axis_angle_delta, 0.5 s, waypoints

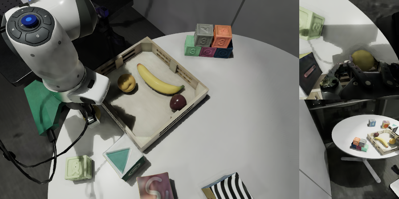R 480 -212 24, 0 0 -100, -95 31 0, 55. Camera 764 -264 571, -30 34 -89, 75 66 0

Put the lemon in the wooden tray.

position: -0.1 0.1 2.7; rotation: 0.44 0.79 0.43 0.1; gripper: 1.4
